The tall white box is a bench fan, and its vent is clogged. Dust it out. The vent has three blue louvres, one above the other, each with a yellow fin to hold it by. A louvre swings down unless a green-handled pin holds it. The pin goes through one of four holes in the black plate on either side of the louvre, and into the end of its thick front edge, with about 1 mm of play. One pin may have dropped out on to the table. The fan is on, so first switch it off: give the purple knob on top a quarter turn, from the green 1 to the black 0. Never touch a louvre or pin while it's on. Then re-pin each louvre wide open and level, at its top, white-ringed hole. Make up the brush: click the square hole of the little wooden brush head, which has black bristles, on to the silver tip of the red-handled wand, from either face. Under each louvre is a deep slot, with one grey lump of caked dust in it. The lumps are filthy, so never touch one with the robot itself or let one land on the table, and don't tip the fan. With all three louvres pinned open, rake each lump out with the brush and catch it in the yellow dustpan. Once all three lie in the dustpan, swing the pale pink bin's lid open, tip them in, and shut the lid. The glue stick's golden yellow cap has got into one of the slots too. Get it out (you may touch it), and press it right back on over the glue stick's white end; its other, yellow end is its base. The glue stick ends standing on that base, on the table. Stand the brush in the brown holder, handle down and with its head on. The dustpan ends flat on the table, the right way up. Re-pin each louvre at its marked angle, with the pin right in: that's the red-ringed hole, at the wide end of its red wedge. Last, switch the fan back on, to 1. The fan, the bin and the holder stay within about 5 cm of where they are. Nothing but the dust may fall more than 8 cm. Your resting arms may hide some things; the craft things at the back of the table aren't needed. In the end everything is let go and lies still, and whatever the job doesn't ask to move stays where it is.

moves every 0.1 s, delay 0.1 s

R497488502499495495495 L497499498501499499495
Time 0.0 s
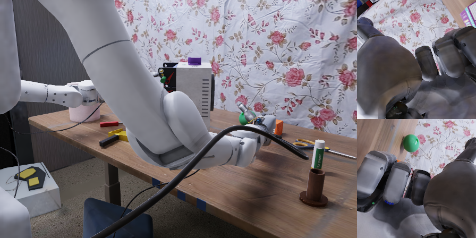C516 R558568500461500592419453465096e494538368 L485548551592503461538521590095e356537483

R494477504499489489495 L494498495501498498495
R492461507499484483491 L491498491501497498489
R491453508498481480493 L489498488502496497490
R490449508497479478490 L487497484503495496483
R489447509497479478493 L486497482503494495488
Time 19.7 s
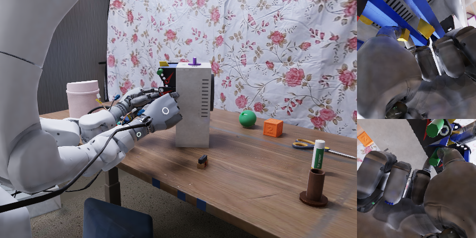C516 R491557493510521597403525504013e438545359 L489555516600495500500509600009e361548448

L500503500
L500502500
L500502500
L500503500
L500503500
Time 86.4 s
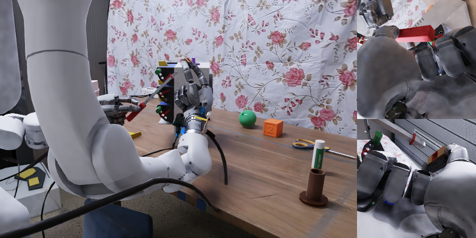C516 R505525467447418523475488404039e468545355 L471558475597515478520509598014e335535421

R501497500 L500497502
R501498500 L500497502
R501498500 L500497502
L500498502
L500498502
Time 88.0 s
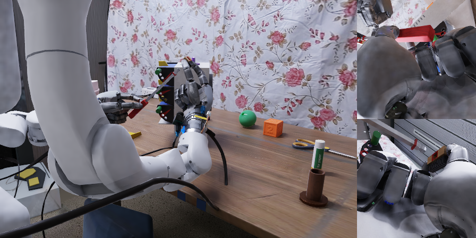C516 R505524467447418523475489404039e468545355 L473555476597515480519507598014e336535421

L507493498
L503498499
hold
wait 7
L502498499
L504497498
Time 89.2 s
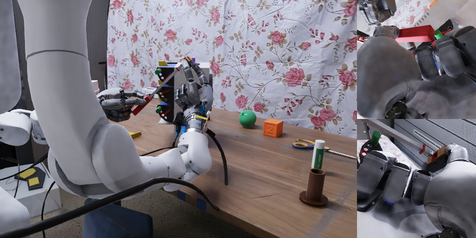C516 R505524468447418523475489404039e468545355 L476553476597513480519507598014e338536420

L505495498
L505493498
L504494499
L505494499
L505494498
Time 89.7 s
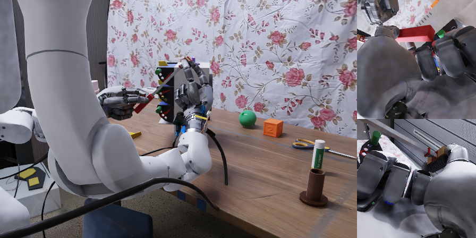C516 R505524468447418523475489404039e468545355 L478551475597513481518507598014e339536419

L504495498
L504495499
L506493499
L505493498
R498501501 L505492498
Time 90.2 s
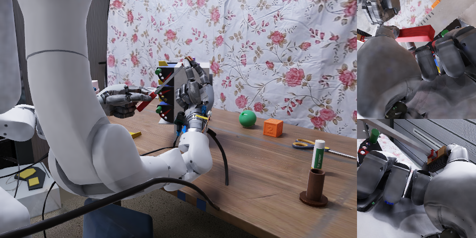C516 R506524467447418523475489404039e469545355 L480549475597514481518507598014e340536419

R498501501 L505493498
L504495499
R498502500 L503496499
R497502500 L502496499
R497502500 L502496499
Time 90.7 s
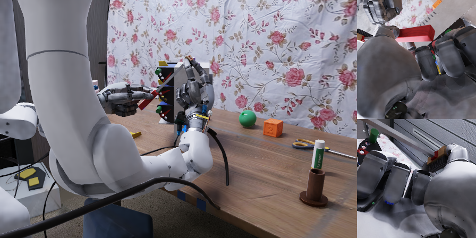C516 R506524468447418523475489404039e469545355 L481548474597514481518508598014e341537418

R497502500 L502496499
R497502500 L502496499
R497502500 L501496499
R497502500 L501496499
R497502500 L499499499
R497502500 L496501500
R497502500 L495503501
R499502500 L494504501
L496503500
L497502500
R502500500 L498502500
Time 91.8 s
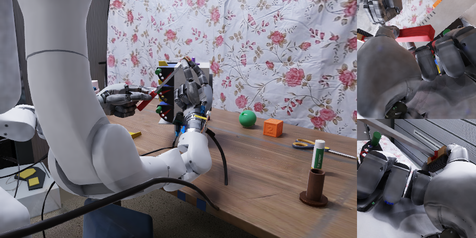C516 R505524468447418523476489404039e468545355 L480549475597513481519507598014e340537419

R502500500 L498502500
R502500500 L498502500
L498501500
L498501500
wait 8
L502499500
L504497500
R501499500501500500521 L504497500
R500499500501500499521 L503498499
R499499500500500499518 L502498500
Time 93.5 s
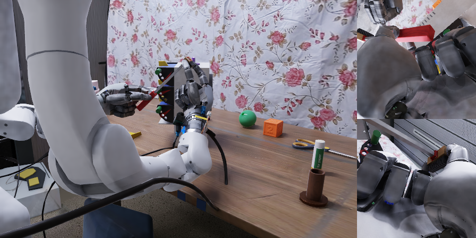C516 R505524468447418523475489404046e468546355 L480549474597514480519507598014e340536419

R497501500 L502497499
R496501500 L502497499
R496502500 L502497499
R496502500 L502497499
R505515497499499498500 L499501500
R513528493499499497500 L495505501
R506509497496498486500 L487511504501500501490
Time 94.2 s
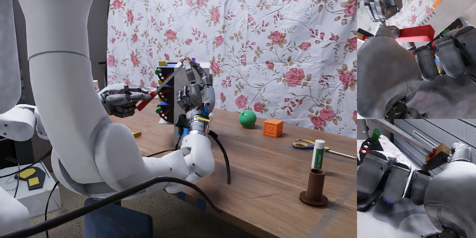C516 R507527466446419522475490404054e470545356 L479549474597513480519507598014e339536419

R492484503494497474500 L482514507501500503490
R484469503495496468500 L476514510503501507490
R480467504495496468500 L473510512504502509490
R474472505496497469496 L471506516505502510490
R470476505498497469500 L471505516505501510490
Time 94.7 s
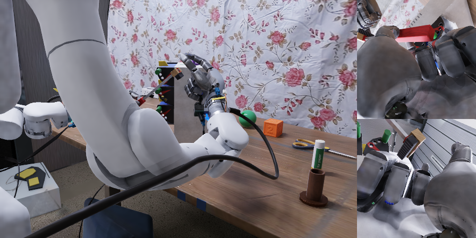C516 R502519468415454526475492404054e484540352 L469555479595523479520505598014e331533421

R466484506498496468500 L471504516505502511490
R465488506499497468500 L471503515505502511490
R464493507500496468500 L471502517506502511490
R462496508501495469500 L471502516505503511490
R463500509502495469500 L472501517505503511490
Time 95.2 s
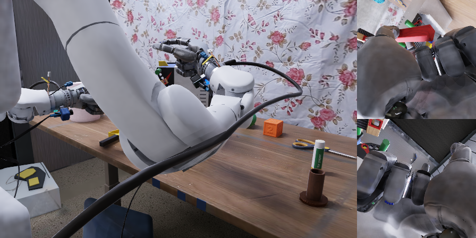C516 R485514472403507522478503402053e495532349 L456557487588542479523500597014e320525425

R462504509502494469500 L472500518505503510490
R462509510501493470494 L473499520505502510490
R463511511502493470494 L474499521505502511490
R464515512503492469500 L477497523504501511490
R465517512504491470500 L479496525504500510490
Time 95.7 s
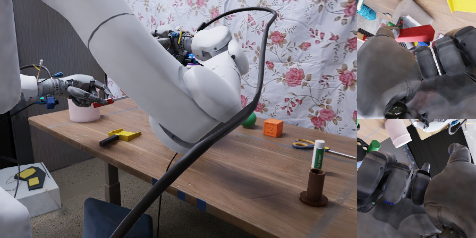C516 R468518477419557515493515401047e504528355 L443558496578559479527498596014e311517429

R466522513505490470500 L483494528504498509490
R466525514506489471500 L487494529504497509490
R467528514507488472495 L492492530503496507490
R469531514508488472495 L496489531502496506490
R472536513509487473500 L500488531502496505490
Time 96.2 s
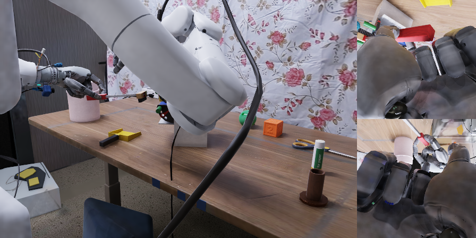C516 R454531485457589513519523404043e509526370 L435557510568572486523498597014e309515434

R473538512509486474500 L503486532502495504490
R477541513510486475500 L504485531502496503490
R479542513511486475500 L504484531502496502490
R481544511511485476500 L504484531501497502490
R482544510511484477500 L504484530501497502490e507507527
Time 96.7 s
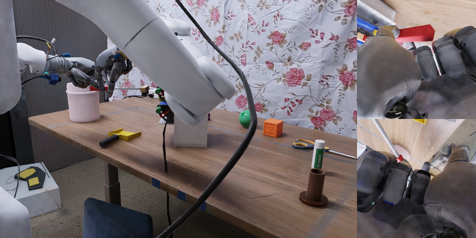C516 R444550493498596526551524417042e508527384 L435552525564577492515498599014e313520443

R485546510511484477500 L503484528501497501490
R486546509511483478500 L502486524501498501490
R487544507511483480500 L502489520
R489542506511484481500 L501491518501498501490
R491533503507488486500 L501493513
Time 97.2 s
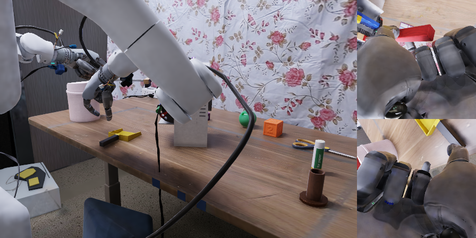C516 R439572499525583551579513440042e504529392 L436547536562578495511498599014e316523452

R491524500504492491500 L501494509
R496512501503496495500 L501497505
R498506499 L500499503
R500502500
R501502500
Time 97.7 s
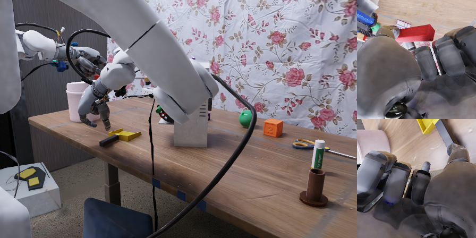C516 R436579500528576558586507450042e503529394 L436545539562579496510498599014e317523455

R501502499
R501502499
R501502500
R501502500
R501502500
R501502500
R501502499
R501502500
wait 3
R501514500500499500500
R502528501499498500500
R503535500
R502534502499498500500
R500526504
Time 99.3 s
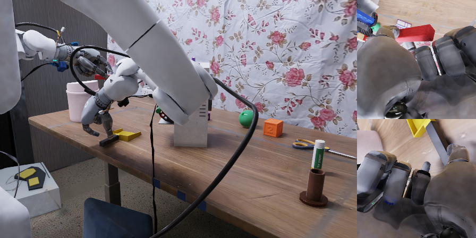C516 R438589502527576559587506451042e502530394 L436545539562579496510498599014e317523455

R501522504
R501511503
R500504501
R500504498499500500460
R500504498499500500460
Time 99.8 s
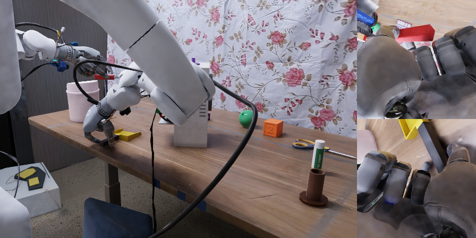C516 R438595503526576559588507452029e501530394 L436545539562579496510498599014e317523455

R500502499500500500487
R500501499500500500487
R500501499499500500487
hold
hold
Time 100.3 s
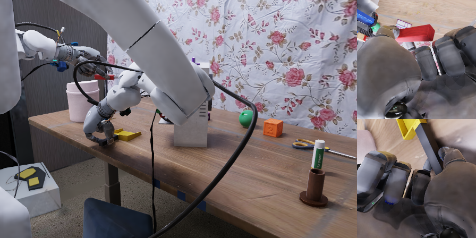C516 R438595503526576559588507452016e501530395 L436545539562579496510498599014e317523455

hold
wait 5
R500483499 L502497498500499500490
R500465499 L503495496500498500490
R511444508506502498490 L506492491500498500490
R522432515510505496490 L508491490500498499490
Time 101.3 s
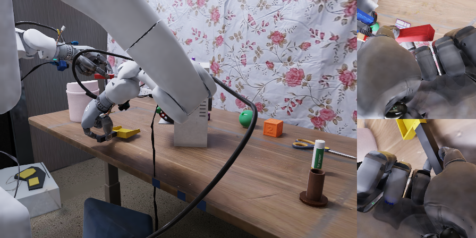C516 R438588501527577557587505452016e502529395 L437544539561579497508498600014e317524456

R528433514511506496490 L508491491500498499490
R528436514511505496490 L506493492500498499490
R524452510509505496490 L505494493
R518464508507504497490 L505496494500499500490
R508481504504502499490 L503497497
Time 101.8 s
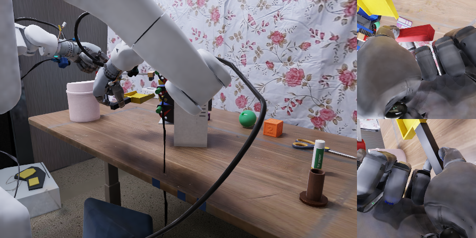C516 R450562506537567564583507445016e508525393 L439541536562578499504498600014e318525456

R504490504 L502498498
R501495502
R500495502
R500495503
R500496503
R500496502
R500496502
R500496502
R500496502
R500496502
R499497502
R499498501
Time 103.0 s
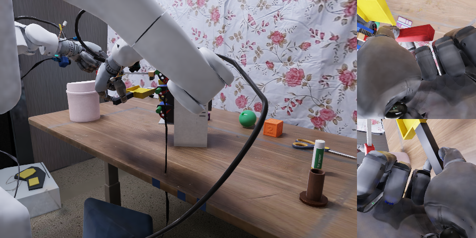C516 R452559506538565565583507444016e509524392 L440540535562578499504498600014e319525458

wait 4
R508499499500497499490 L511501499500500499490
R516500497500495498490 L521502498499501498490
R529501498500498498490 L531502497
R534501498 L534500499
R530501499 L529498498
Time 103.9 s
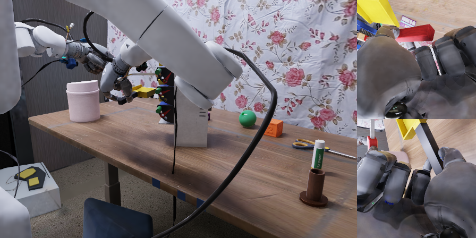C516 R457559505536564568585507448016e513521390 L447542534563577498504499600014e324528463

R524500500 L523498498
R512500500 L523494499
R506500500 L527488499
L534489498
L538492497
